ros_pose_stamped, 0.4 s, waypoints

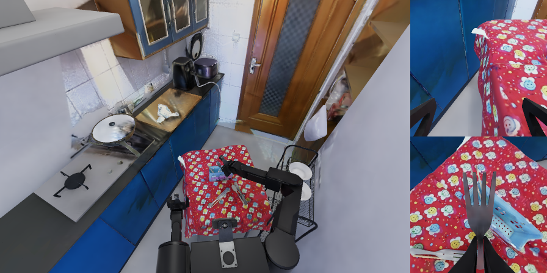R 563 -80 221, 48 40 -78, 69 -73 4, 7. L 438 241 97, 92 2 -39, 2 -100 0, 99. Camera -116 79 1253, 70 -4 -71, -7 -100 -1
right_pose: {position: {x: 0.5635, y: -0.0803, z: 0.2206}, orientation: {x: -0.874, y: -0.356, z: -0.315, w: 0.103}}
right_gripper: {position: 0.0069}
left_pose: {position: {x: 0.4376, y: 0.2406, z: 0.0971}, orientation: {x: -0.835, y: -0.006, z: -0.551, w: 0.006}}
left_gripper: {position: 0.0993}

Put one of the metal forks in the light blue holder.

right_pose: {position: {x: 0.6121, y: -0.0449, z: 0.2408}, orientation: {x: -0.820, y: -0.360, z: -0.421, w: 0.145}}
right_gripper: {position: 0.0000}
left_pose: {position: {x: 0.4385, y: 0.2408, z: 0.1000}, orientation: {x: -0.835, y: -0.007, z: -0.551, w: 0.006}}
